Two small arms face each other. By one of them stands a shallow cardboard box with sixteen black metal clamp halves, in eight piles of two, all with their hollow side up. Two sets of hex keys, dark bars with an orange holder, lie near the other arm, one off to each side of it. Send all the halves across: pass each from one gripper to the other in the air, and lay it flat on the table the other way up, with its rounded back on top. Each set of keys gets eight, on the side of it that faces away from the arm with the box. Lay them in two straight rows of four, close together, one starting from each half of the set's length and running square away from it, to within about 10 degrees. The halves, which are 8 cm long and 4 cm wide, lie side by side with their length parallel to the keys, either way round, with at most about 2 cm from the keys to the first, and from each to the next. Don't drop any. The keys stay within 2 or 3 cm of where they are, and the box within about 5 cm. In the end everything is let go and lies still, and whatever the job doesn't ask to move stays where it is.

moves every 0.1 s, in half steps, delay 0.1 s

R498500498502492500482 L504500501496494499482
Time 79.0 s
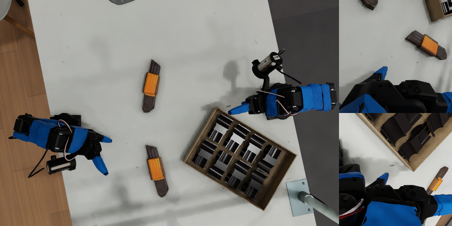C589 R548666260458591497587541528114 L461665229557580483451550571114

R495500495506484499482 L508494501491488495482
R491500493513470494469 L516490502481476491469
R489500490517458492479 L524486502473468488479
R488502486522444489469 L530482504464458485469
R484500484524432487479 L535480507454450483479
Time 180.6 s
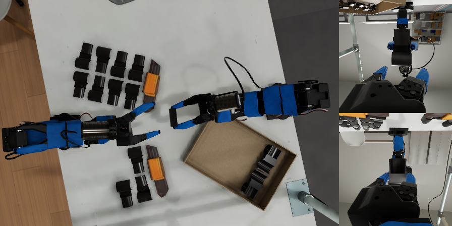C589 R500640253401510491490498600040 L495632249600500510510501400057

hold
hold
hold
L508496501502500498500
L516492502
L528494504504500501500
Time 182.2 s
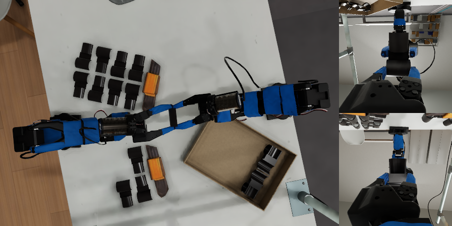C589 R499639253401510491490498600040 L503632252599502512512501401041

R499500504500502500511 L502496500
R503498505500502500508 L500492500503500496490
R510504503 L498488500
R519512493499496490500 L487494492504502501490
R529524480499492482500 L478496483503506505490
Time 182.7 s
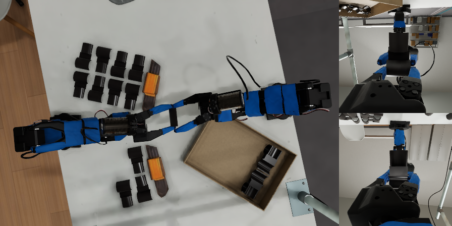C589 R500636253401506491491498600049 L503633252599503512512502401041

R536526449498480469500 L473512464507514519490
R538528423498470457500 L469526447511522532490
R551536398504458444500 L466536430520532545490
R564542382510452435500 L463544422524538554490
R587546375521446428500 L454548416532548559490
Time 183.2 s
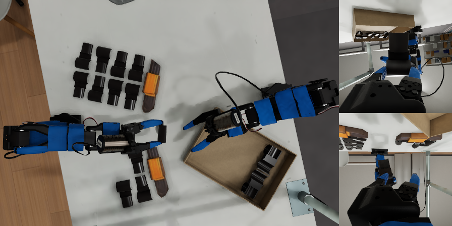C589 R510645237415543470467501595049 L495641240594533497492514401041

R605550378531444426500 L444550415535556562490
R621550394543446429500 L435552420539560562490
R631550408552446435500 L430556425543566563490
R625546432554452449500 L426558439544564559490
R621544449557456458500 L425554448544566557490
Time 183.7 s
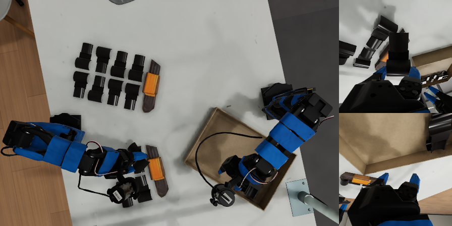C589 R535656210469589465431505572049 L481655221555581479437523426041

R601536470551466471500 L433546462541558549490
R581528484541474482500 L444538471535550539490
R550518493526486490500 L458528482526538528490
R527512498513492496500 L468520487519528521490
R512506502508498497500 L485508494509516509490
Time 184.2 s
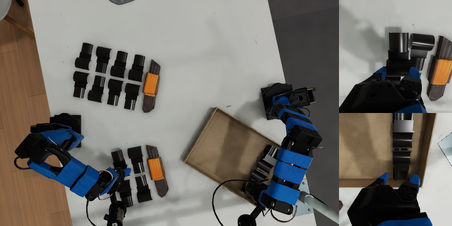C589 R558664202498600497413500550049 L465668211507600496405506471041

R510504503506500499500 L492502497503508505490
R505504505
R505504505
R505504505
R505502505
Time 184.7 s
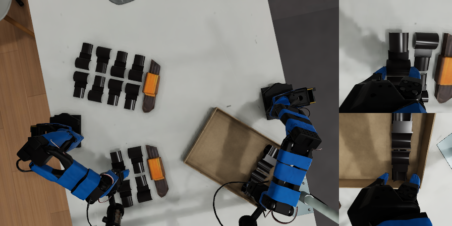C589 R558665202498600498413499549049 L463669210503600499403503477041

R504502503
hold
hold
hold
R500508500 L500504500500498500490
R500514500 L502508498498496500490
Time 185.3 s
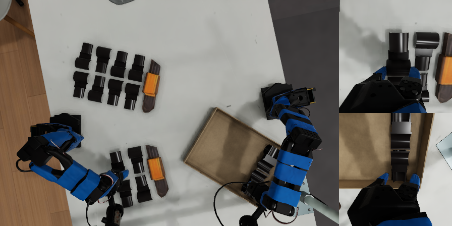C589 R559665202499600499413499549049 L463669210502600500402502478041

R500524500 L502516498
R500530500 L500524500500496500490
R500532502 L500526500
R500530502 L498526502
R502520498500502500495 L498520502
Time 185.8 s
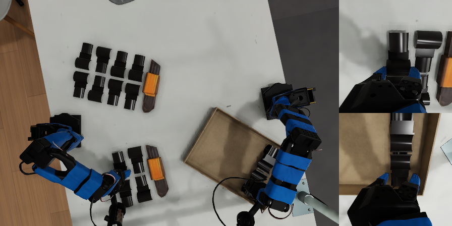C589 R559671202499600499413499549049 L464673209504600498403503477041

R507512497500502500495 L498514502
R507506495500500500492 L496508499500498500514
R505502497500498500494 L494504499500498500506
R501500496500500500475 L494502499
R500500498500500500478 L494502501502498502500
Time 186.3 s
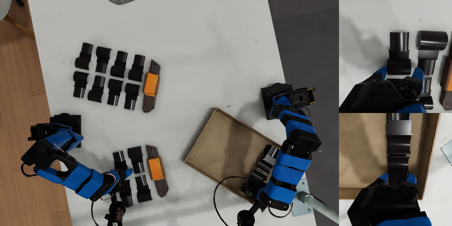C589 R560673202499600500413499550041 L463675209504600499403503477048

R500500498500500500479 L499490504500496500500
R500500498500500500479 L503478507498494498500
R498486498498500500479 L512468512491484491500
R498472498 L522464517484472484500
R494460499494502501490 L537464522472460470500
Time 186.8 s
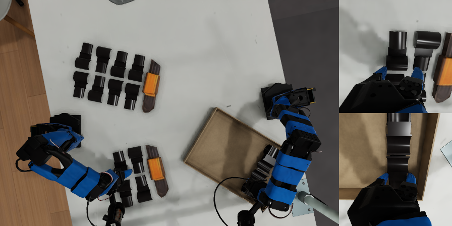C589 R561672202500600502413499550040 L465670210509599494405507470047

R486450496490504503490 L549470527465452461500
R464450497476510509490 L561470539459442451505
R444452498464516513490 L566468548456436445505
R413458513454528522490 L562466560454436441510
R395464525447534531490 L561464570453436436507
